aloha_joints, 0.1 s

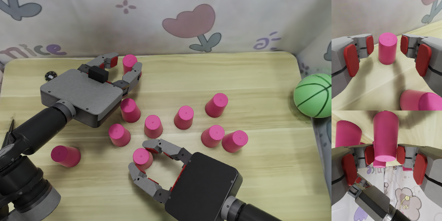R joints -121 107 -145 107 -20 -47 -21, 347 51 69, 45 68 -58, -83 55 0, 43. L joints -99 -94 145 -76 30 39 -47, 618 92 89, 72 -37 -59, -46 -89 0, 60. Camera 274 4 707, 30 -4 -95, -3 -100 3
[-1.727, -1.633, 2.528, -1.332, 0.525, 0.679, -0.822, 0.57, -2.120, 1.871, -2.538, 1.871, -0.345, -0.815, -0.363, 0.41]

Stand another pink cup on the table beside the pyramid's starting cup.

[-1.599, -1.575, 2.565, -1.593, 0.612, 0.834, -0.834, 0.94, -2.119, 1.869, -2.540, 1.870, -0.346, -0.814, -0.358, 0.41]
